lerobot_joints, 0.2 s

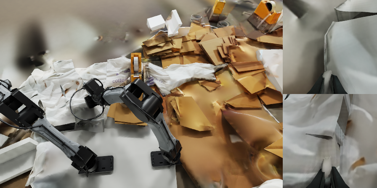R joints 49 118 75 -4 -2 18, 341 214 46, 42 53 -74, 59 -78 -23, 9. L joints 53 142 121 -39 13 21, 393 644 46, 48 26 -84, 47 -88 0, 9. Camera -185 -38 838, 56 -4 -82, -9 -100 -1
{"right_j1.pos": 49.3, "right_j2.pos": 118.2, "right_j3.pos": 74.7, "right_j4.pos": -3.9, "right_j5.pos": -1.7, "right_j6.pos": 17.8, "right_grip.pos": 9, "left_j1.pos": 53.1, "left_j2.pos": 141.8, "left_j3.pos": 121.3, "left_j4.pos": -38.8, "left_j5.pos": 13.3, "left_j6.pos": 21.1, "left_grip.pos": 9}

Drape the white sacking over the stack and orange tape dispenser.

{"right_j1.pos": 49.2, "right_j2.pos": 118.2, "right_j3.pos": 74.5, "right_j4.pos": -3.7, "right_j5.pos": -1.4, "right_j6.pos": 17.7, "right_grip.pos": 0, "left_j1.pos": 52.3, "left_j2.pos": 141.8, "left_j3.pos": 120.4, "left_j4.pos": -38.9, "left_j5.pos": 12.9, "left_j6.pos": 20.9, "left_grip.pos": 0}
